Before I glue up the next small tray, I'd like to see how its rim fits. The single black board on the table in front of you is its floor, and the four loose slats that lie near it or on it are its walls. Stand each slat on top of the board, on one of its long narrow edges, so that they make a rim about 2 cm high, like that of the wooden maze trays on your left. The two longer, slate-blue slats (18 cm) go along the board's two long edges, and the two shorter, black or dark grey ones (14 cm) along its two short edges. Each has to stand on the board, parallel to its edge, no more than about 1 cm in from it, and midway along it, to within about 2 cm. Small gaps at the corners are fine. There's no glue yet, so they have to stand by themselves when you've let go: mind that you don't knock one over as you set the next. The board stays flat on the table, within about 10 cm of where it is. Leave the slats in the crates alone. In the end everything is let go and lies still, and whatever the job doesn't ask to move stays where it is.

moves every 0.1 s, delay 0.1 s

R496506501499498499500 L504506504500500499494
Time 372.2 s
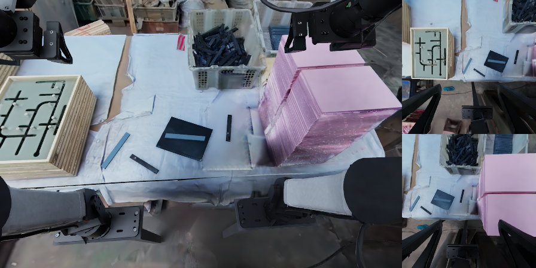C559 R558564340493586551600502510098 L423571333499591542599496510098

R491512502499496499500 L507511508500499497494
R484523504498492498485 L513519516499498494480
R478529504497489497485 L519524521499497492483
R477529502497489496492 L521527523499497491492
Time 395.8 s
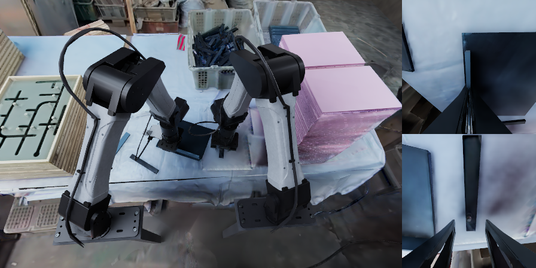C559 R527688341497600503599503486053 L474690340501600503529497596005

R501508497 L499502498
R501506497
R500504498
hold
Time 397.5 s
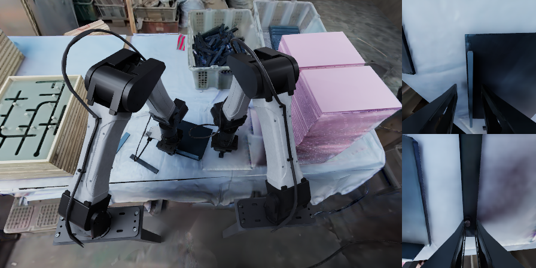C559 R527690341497600504599503486019 L474691338501600501530499595048

R502502495499500500482 L500498502
R502502495 L500498502
R502502495 L500498501
R502502495 L500498501
R502497495 L500497501
R502491496 L501497502
R501477497 L501490503
R500463500500500502490 L502483504
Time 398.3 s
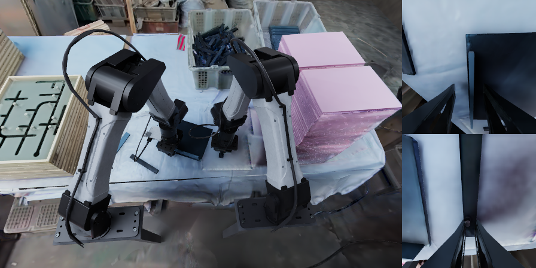C559 R528688339498600501599502486019 L473691338500600500530500595049

R494458511504501507490 L504474507502502498500
R488461520506501513490 L507465513505504496500
R485472519504501518490 L512467518507510493500
R485479518502501522490 L514474518507515491500
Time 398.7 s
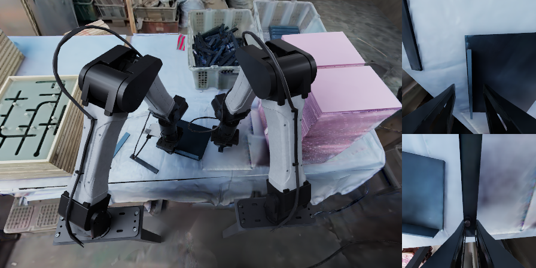C559 R525679344488599506598513484019 L475684341503600504535496594049

R482482521502500525490 L515483516506519490500
R477480526504499528490 L518485517507522488500
R474479531506499529490 L521484522508523487500
R473479531507499530490 L522482524509524486500
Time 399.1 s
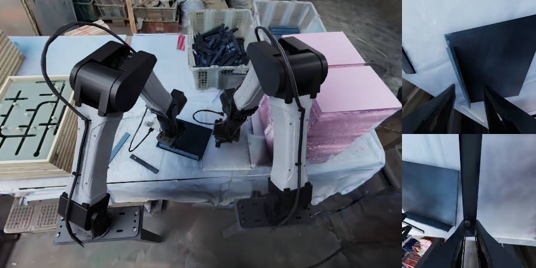C559 R522676349469594509593533483019 L478683344512599505549490586049

R474481528506498529490 L524480527510524485495
R476484523504498529490 L525480527510525485495
R477485521503498528490 L525481526510525485500
R478484520503498527490 L525483525510525485500
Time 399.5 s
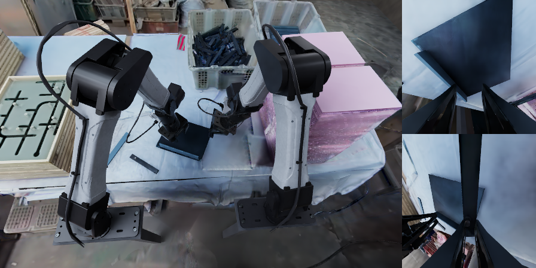C559 R516673357446583515581556485019 L484679352527596508565476572045

R482485517502498523490 L524485523509525485500
R486486513501499518490 L523488521508525486500
R492489508501499513490 L522492518508525486495
R495490506501500509490 L522494515507525486495
